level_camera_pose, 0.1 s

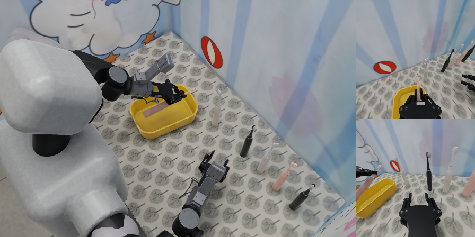R 134 1018 467, 43 25 87, 85 22 -48, 46. L 15 948 682, 79 56 24, 25 7 -97, 10. Camera 1118, 0 85 52, 100 0 0
R533754367543525587585522452046 L504737420579556524525507403010

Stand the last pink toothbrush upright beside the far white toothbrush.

R526754371537525589586526457046 L504735417585549520520505402000
